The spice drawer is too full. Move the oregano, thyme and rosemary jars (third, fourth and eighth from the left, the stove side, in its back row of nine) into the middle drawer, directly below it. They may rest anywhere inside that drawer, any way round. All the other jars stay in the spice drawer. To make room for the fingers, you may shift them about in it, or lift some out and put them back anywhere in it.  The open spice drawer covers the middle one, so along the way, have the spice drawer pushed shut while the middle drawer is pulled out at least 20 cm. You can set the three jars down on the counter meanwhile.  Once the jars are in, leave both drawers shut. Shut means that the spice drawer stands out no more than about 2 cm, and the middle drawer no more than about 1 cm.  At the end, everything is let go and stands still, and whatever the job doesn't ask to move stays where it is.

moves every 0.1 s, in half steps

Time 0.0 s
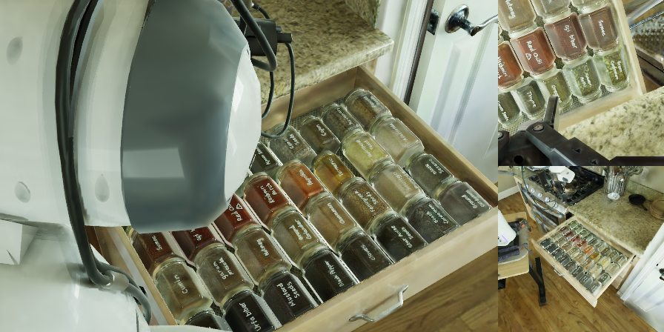C548 R481652418482598499403482483088e476549306

R510524514499496502490
R522548527500494506490
R523548531500494506492
R530560541500492508500
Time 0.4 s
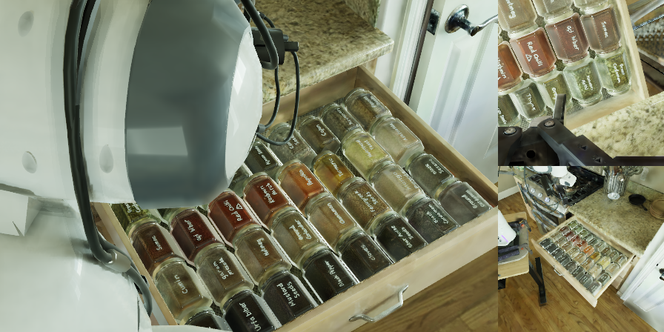C548 R483657420481598498404481481078e476549311

R533564551501490510500
R536572556501490510500
R530558550500492508500
R533562551500492508500
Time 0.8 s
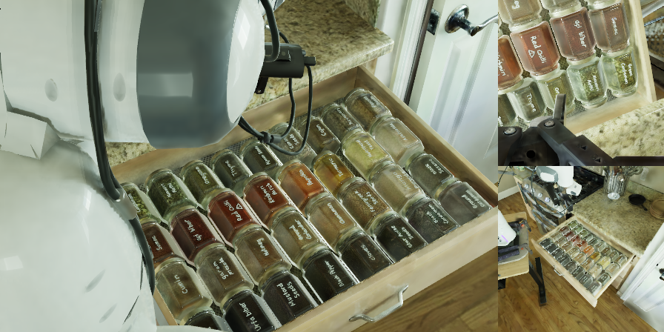C548 R487667425477597496406476477078e477551322

R534564555501490510500
R537572558501490510500
R533558551500492508500
R535564552500492508500
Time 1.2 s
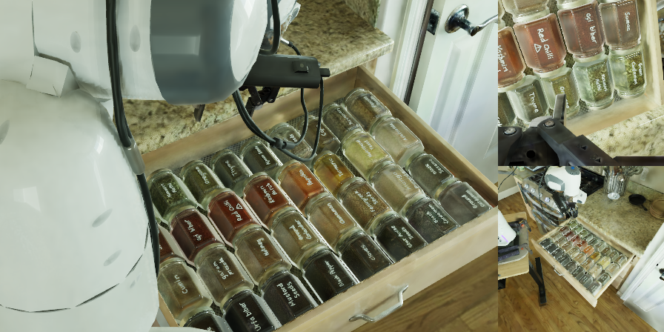C548 R491676430472596494408472473078e478555334

R536566554500490508500
R539572558501490510500
R532560549500492508500
R530564550499490511500
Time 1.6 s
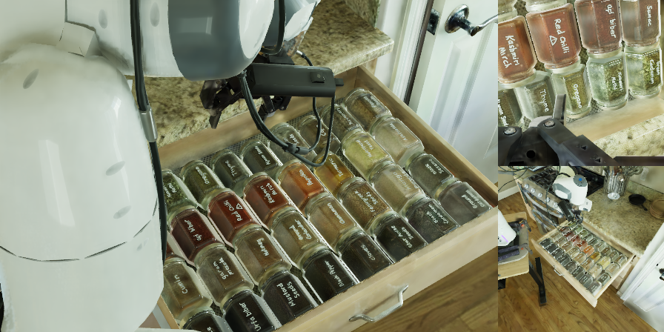C548 R496686436470595493410469470078e479561345

R529566552499490511500
R532572555499488513500
R525558545499490511500
R523562545497490513500
